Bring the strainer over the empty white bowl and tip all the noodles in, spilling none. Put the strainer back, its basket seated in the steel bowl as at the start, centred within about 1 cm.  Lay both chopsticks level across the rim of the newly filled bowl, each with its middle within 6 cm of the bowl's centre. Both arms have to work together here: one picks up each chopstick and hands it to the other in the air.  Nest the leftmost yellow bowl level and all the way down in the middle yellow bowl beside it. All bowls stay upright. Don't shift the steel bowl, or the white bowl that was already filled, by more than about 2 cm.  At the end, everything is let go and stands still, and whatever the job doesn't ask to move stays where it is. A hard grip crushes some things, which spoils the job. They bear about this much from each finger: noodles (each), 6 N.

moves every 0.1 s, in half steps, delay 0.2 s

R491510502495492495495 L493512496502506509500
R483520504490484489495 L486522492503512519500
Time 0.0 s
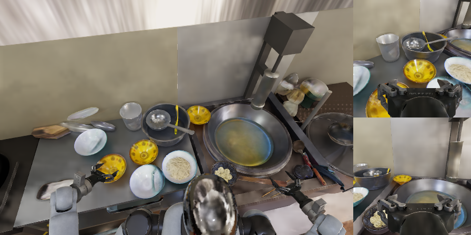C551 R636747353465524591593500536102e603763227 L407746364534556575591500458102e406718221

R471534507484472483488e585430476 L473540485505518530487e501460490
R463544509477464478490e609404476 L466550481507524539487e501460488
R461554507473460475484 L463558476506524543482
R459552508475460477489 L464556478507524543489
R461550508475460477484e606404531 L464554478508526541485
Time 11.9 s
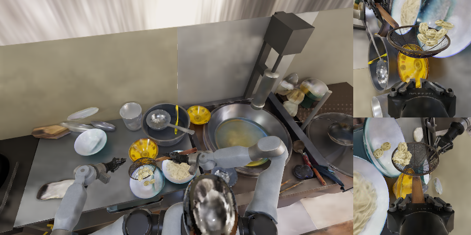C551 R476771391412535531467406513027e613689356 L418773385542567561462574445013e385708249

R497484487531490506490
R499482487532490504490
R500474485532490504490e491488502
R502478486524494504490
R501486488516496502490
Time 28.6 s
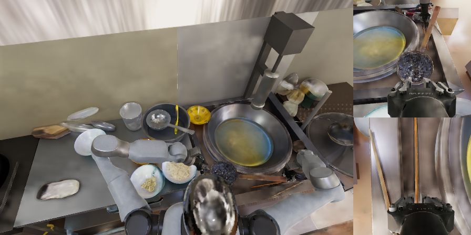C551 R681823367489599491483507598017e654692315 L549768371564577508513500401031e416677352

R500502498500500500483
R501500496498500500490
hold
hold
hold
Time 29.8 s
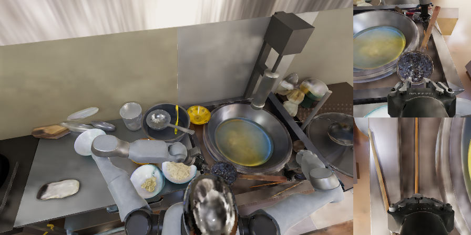C551 R681824367489599490483508598000e654693314 L549768371564577508513500401031e416677352

R507436512
R508420517
R506414516e513476458
R504432516e511486464
R502452517
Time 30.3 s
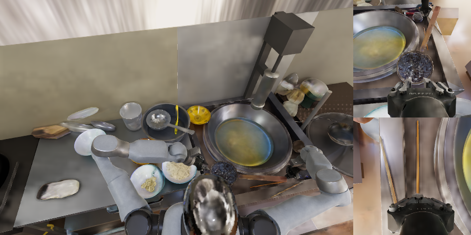C551 R683811367489599488483510598000e656689310 L549768371564577508513500401031e416677352

R499476510
R498490510
R497496505
R499496506
R499496506
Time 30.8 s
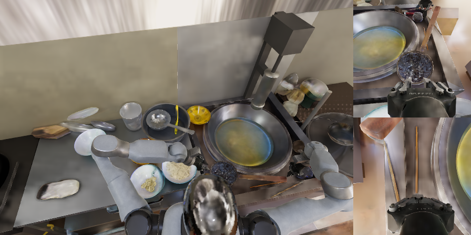C551 R683803368489599489483508598000e657687306 L549768371564577508513500401031e416677352

R499498504
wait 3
R498514500502500500514
R497530497502500500509
R495554488498502500517
R495568488498502500511
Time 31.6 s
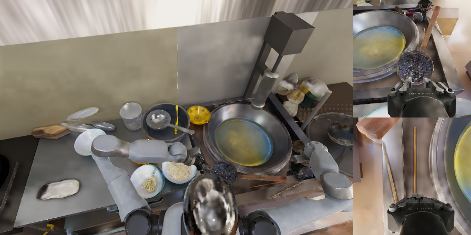C551 R683805369489599491483506598005e657688306 L549768371564577508513500401031e416677352

R495570488498500500508
R497566487
R496550491
R498534493
R499522498
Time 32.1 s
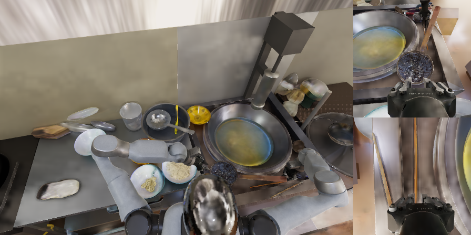C551 R681820367488599491483507598019e656693311 L549768371564577508513500401031e416677352

R500518498
R500512498
R500508498
R500504500
hold
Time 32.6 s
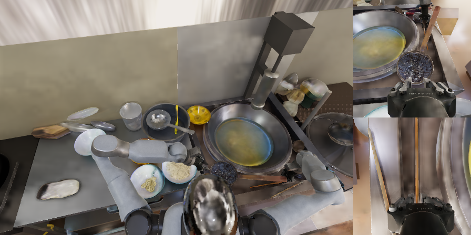C551 R681825367489599491483507598019e655695313 L549768371564577508513500401031e416677352

hold
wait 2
R500500500500500500481
R500500500500500500481
R500500500500500500490
R500500500500500500494
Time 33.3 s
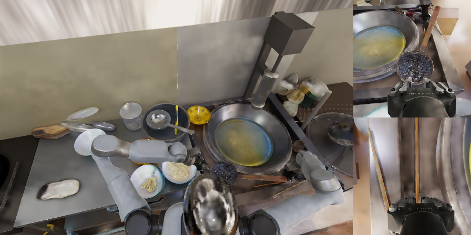C551 R681825367489599491483507598009e655695313 L549768371564577508513500401031e416677352

R500500500500500500494
R500500500500500500494
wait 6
R502492500
R502482500
R505456503
R507436504
R508422508
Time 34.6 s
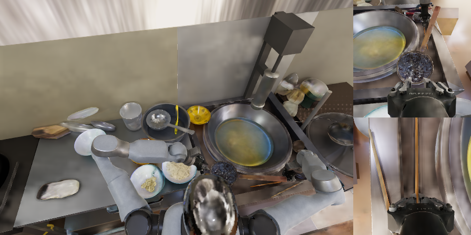C551 R681823367489599491483507598007e655694312 L549768371564577508513500401031e416677352

R508416508
R506434508
R504454507
R502480500
R500494500e504506493
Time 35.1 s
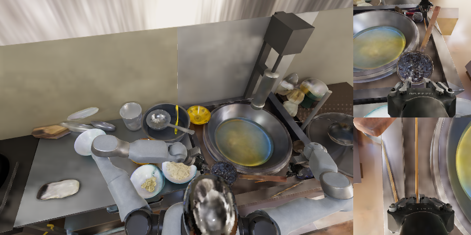C551 R683805369489599491483507598007e657688306 L549768371564577508513500401031e416677352

hold
hold
hold
R499502496
hold
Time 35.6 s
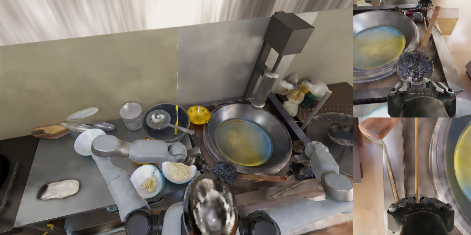C551 R683803369489599491483507598007e658688304 L549768371564577508513500401031e416677352

hold
hold
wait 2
R501488511
R502478523
R493472566508500500494
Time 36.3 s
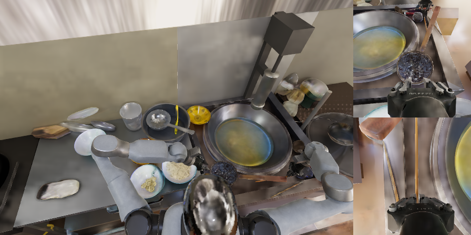C551 R683803368489599491483508598007e657688305 L549768371564577508513500401031e416677352

R485472599512502501494
R456472592512502501494
R435470570510500501494
R398466534508500502494
R373458511508498502494
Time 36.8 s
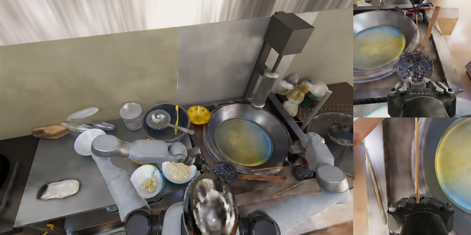C551 R678797385488599498485501599007e655686311 L549768371564577508513500401031e416677352

R357458492507496504494
R355458485505498503494
R354458483505496503494
R356458482505496503494
R359460476505496503494
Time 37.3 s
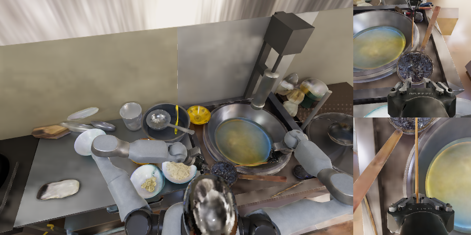C551 R647787386488599503487495599007e657681301 L549768371564577508513500401031e416677352

R359462472
R360464468504496501494
R360462468
R361466468
R367468472504496501494
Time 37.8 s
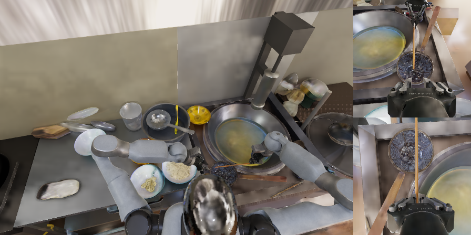C551 R616778381487599506488492599007e658679297 L549768371564577508513500401031e416677352

R402482479e486482531
R434494485
R469500494
R488500499
hold
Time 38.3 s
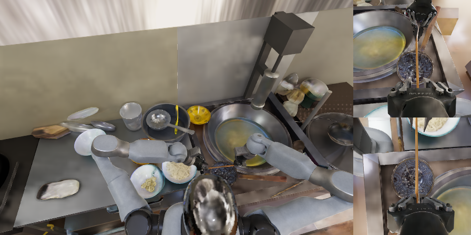C551 R587772374486599508486490599007e654673304 L549768371564577508513500401031e416678352

hold
L511514499
L523526500
L525530500498498501493e542484521
L520526503498498501493e543474519
L509514506502500500471
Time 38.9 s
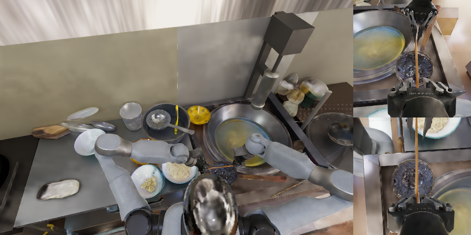C551 R587772374486599508486490598007e654673305 L552771370564577508513499401030e419678354

Re496488501 L499506504500498500475
Re496488501 L500502502500498500486
L500502502500500500494
L498502501500500500494
L498502500500500500494
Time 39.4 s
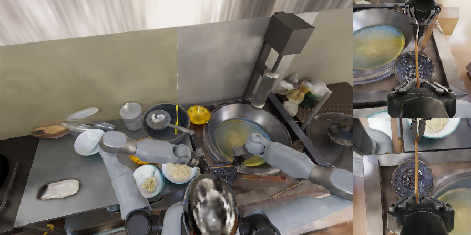C551 R586772374486599508486490598007e653672305 L554773371564577508514499401007e424676356

R500500500500500500520
R500498500500500500520
R506486500500500500516 L488500497e500476494
R511472497500500500505 L479500495e493472486
R556474500500498498500 L445500488
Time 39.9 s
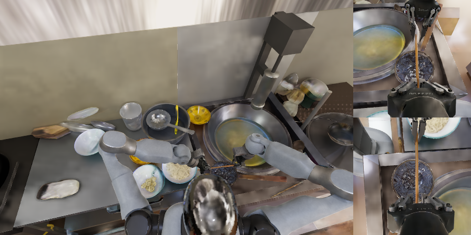C551 R587772374486599508486490598023e654672304 L553773371564577508514499401007e422675355

R597482500e521512441 L416504482498504500494
R626496501499498498500 L395506481496504501494
R640502503499496498500 L385506481496504501494
R644508502499498498496 L377506481496504499494
R644512502499498498500 L373508480494506499494
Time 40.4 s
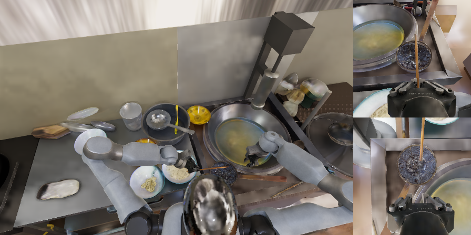C551 R608768374488599506480491598025e658675293 L534775369563577506512498401007e408673343

R643518498499496498500 L371508481494506499494
R644524494497496495500 L371506487496504499494
R641532489497496495500 L371506489496502499494
R640534484497494497500 L370506491496504499494
R635548473497494497500 L374508492
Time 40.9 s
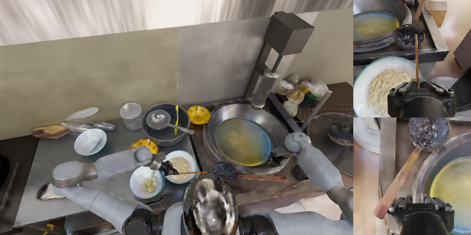C551 R644772373492600504473494596022e661684283 L499777363564577499505494400007e386681314

R630556467497494495500e502506492 L375510497499502498494
R615570453497494495500e501510488 L387516491
R611576444496494493500 L389522496498500500494
R596584440495492495500 L400526495e505554441
R588588438495492495500 L404534496
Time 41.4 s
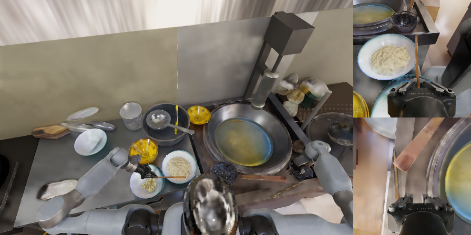C551 R677786365496600501465497593022e662688280 L467781358564577493501491400007e378703286

R555568456 L410540489
R527548474 L412540490
R510522492 L431528495e500492484
R505506495 L451520498e497478495
L477508502
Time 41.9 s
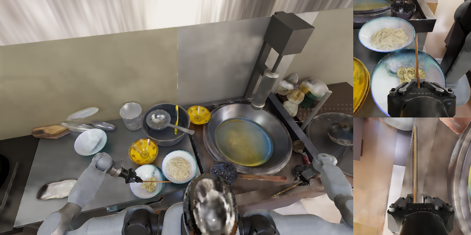C551 R692802355499600499461500592022e662690280 L445791355564577493501491400007e379713274

L491502502
L499496504
hold
hold
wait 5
R499512498 L498508500
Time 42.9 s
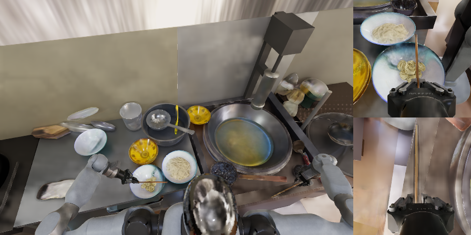C551 R692803355499600499461500592022e662690281 L440792355564577494501491400007e379710274

R497524497 L498516500
R499530496 L499526498
R501530496 L499528498
R503522497 L499520498
R503514497 L499512498e498480510
R502506499 L500508498e498480508
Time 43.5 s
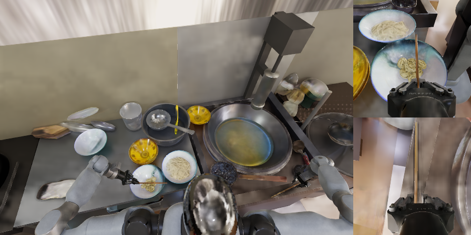C551 R692809355498600499460500592022e662689284 L440797355564577494501491400007e379709276

L498504500
R502502500500502500478 L500502500500498500514
R502502500500502500478 L500500500500500500513
R502500500500500500488 L500500500500500500511
R500500502500500500495
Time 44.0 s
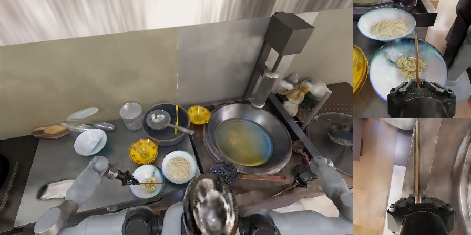C551 R692810354498600499461500592010e661688286 L440798355564577494501491400012e378707277

R500500500500500500495
R500500500500500500495
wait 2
R496486507500502500494 L500488500
R493472513502504500494 L502474500
R471460557506510501494 L529446507500500500507
R450456590508518502494 L556426514502500499507
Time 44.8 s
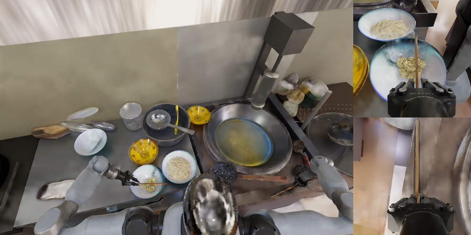C551 R692808355499600498462501592007e661688287 L439796355564577493501490400019e378707277

R439452610509518498494 L586424526504500499511
R431458608508520500494 L604436531504500499508e495468544
R414460585506516501494 L618448539504500499505e495450569
R405458564504512499494 L626462541504498501500
R381456529 L630468533504498501500
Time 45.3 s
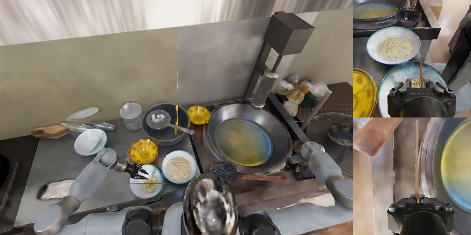C551 R678797378498600507479493598007e659681296 L458780362565576497504492400031e378704282

R366450509e504492476 L632470526504498501500
R356450496e504496476 L632470509504498501500
R353452493 L635466498504498501500
R352454489 L636462483504498501500
R355456485501498502494 L636460475504498501500
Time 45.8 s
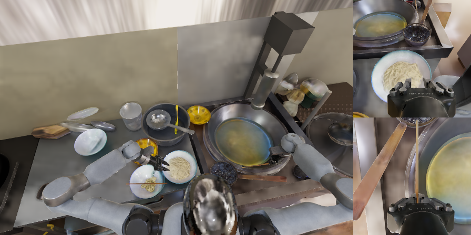C551 R648785384499600508485492598007e658677297 L492771371564576503510496401032e382689306

R356464482 L633466474504500501500
R356470475 L627474481504500501500e574436604
R354476473 L614490490e586438601
R355482469500498500494 L601506499
R358486467 L592520511
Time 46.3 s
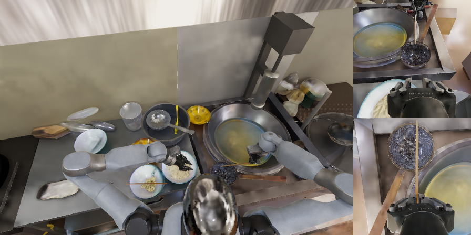C551 R615776381498600509486491599007e655671300 L523762368564576508514498401032e394677329

R361486468500498498494 L589526517
R399492476 L564522516e577474553
R430498482 L542514513e560468532
R467502492 L515508514
R488502497e488482507 L502504507
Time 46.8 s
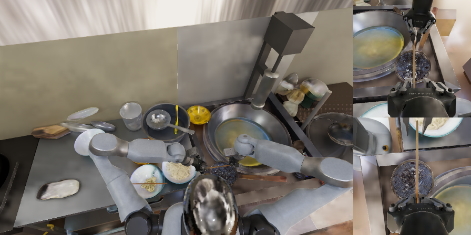C551 R580772374498599510487490599007e646663315 L548767369564576507513499401032e417670350

Re492484500
hold
hold
hold
hold
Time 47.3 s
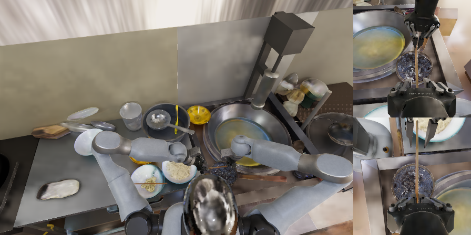C551 R577772373498600510487490599007e643661318 L549768370564577508513499401032e420669351

hold
L510512502502500500496
L521526505
L523532500500500502493
Re480464497 L520526503500500500495e534498519
Re480464497 L512514501500500500473e520494509
R508498502 L500506502500500502475
L500500502500500500486
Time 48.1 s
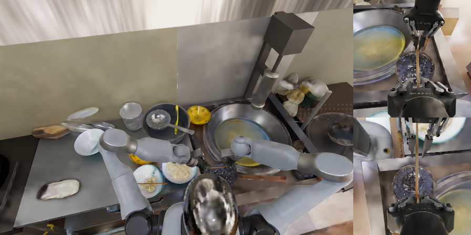C551 R577772373498600510486490599007e642659318 L554773371564576508513500401020e426670355

L500500500500500500495
L500500500500500500495
L500500500500500500495
R500500498500500502520
R500500500500500502520
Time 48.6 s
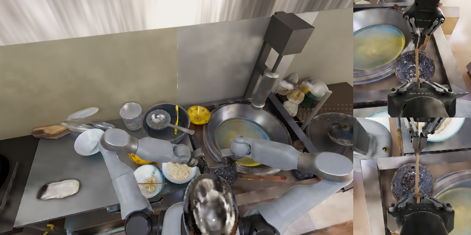C551 R577772373499599510487490599006e641657317 L553774371564577508513500401006e426670355

R500486498500500500516e481464493 L490500499
R500474498500500500505e475450485 L479500495
R531458500502498499515 L444504484e455488468
R557452496502500499515 L416506474496504499495e430490449
R569448495502502500532 L393508468494504500495
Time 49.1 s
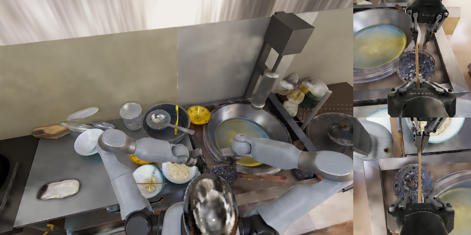C551 R578769372498600509486491599027e639651314 L550773372564577509514501401006e422670352

R574450494502500500525e519482418 L383510466496504501495
R560462499502502500524e510482437 L375510464494506500495
R548472500502502500513 L374510461492506498495
R522486502501500502507 L372508469494504499495e404546376
R507494504 L372510467494504499495
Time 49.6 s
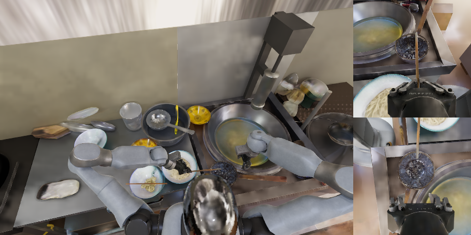C551 R593759370499600509486491599063e643648299 L523775366564577504509498400006e401670335

Re490484499 L374508470494504499495
Re485482500 L373508471494504499495
R503498503 L375510478496502499495
L379510479496502499495
L389514482
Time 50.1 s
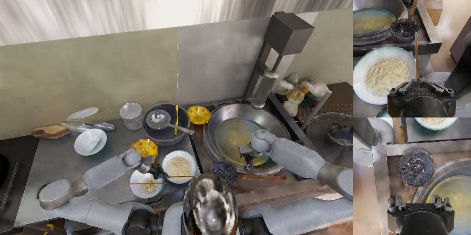C551 R596757370498600510486490599069e643646296 L489778358564577497503494400006e380688300

L393518489499500498495e514570421
Re485482502 L400530487e508520444
Re483480504 L402538487
L409542483
L413542486e501486473
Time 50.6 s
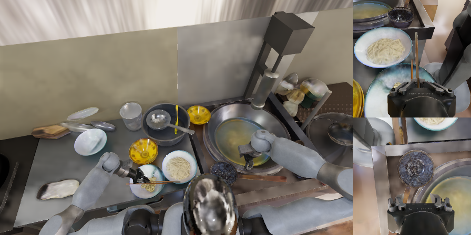C551 R596757370497599510486490598069e642645296 L457784352564577494500492400006e380716272

L435532489e495468488
L452522494
L478510496
Re491490504 L492502498
Re491490504 L500500498
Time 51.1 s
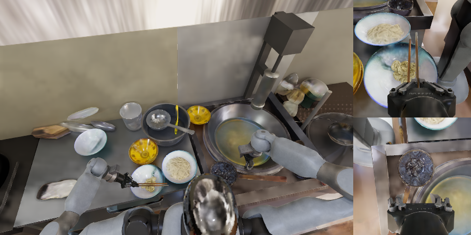C551 R596757370498599510486490598069e641644296 L440792349564577494501491400006e381715267

hold
hold
hold
L500508498
L500518498
L500524498
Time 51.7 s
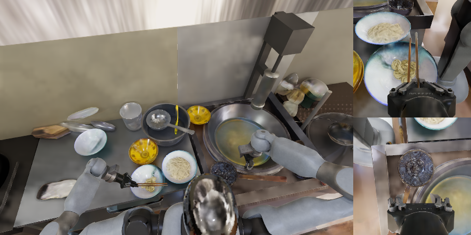C551 R596757370498599510486490598069e640643296 L440793349564577494501491400006e381714267

L500526498e492468516
L500518498e492464516
L498510500
L500504502
hold
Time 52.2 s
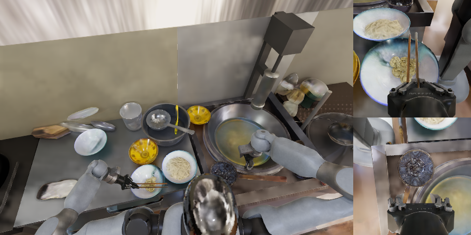C551 R596757370498599510486490598069e640643296 L440798349564577494501491400006e380710269

L500500498500500500514
L500500498500500500514
L502500500500500500511e496482507
Le496480509
L500484500
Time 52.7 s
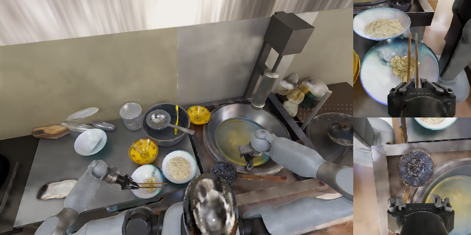C551 R596757370498599510486490598069e640643296 L440798349564577494501491400017e379710269

L500470500
L496434501511500499533
L489406501521500499533
L493416502521500499540e515498442
L495436503516500500525e508478461
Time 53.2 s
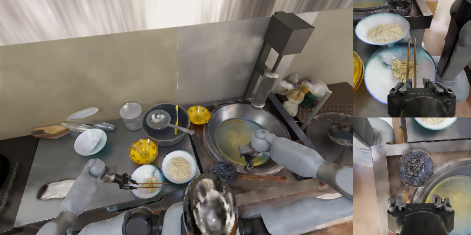C551 R596757370498599510486490598069e640643296 L438789348564577497501495400037e380710264

L496468499508500502514
L500490498
L503498497
hold
hold
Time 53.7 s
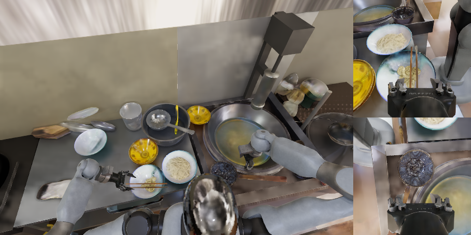C551 R596757370498599510486490598069e640643296 L437778349564577505502505400069e383711256

hold
hold
hold
hold
hold
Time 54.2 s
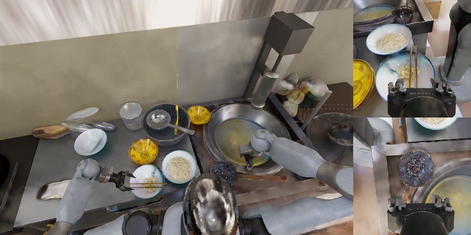C551 R596757370498599510486490598069e640643296 L437778348564577505502505400069e383710256

hold
hold
hold
hold
hold
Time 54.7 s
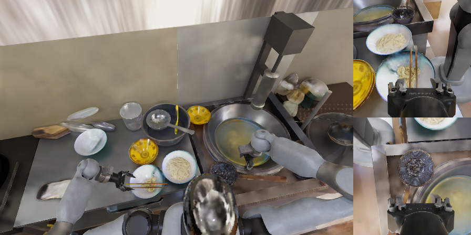C551 R596757370498599510486490598069e640643296 L437778349564577505502505400069e383710256

hold
hold
hold
hold
hold
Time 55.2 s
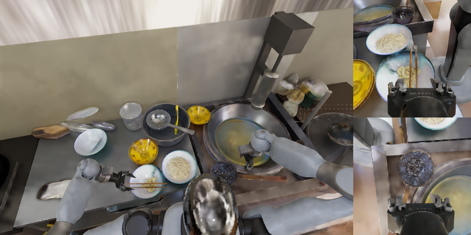C551 R596757370498599510486490598069e640643296 L437778349564577505502505400069e383710256

hold
hold
hold
hold
hold
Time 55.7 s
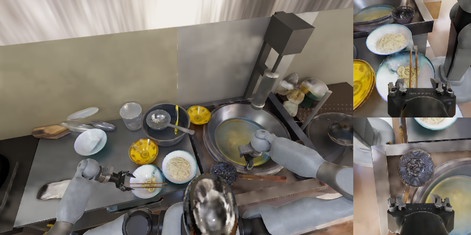C551 R596757370498599510486490598069e640643296 L437778349564577505502505400069e383710256

done
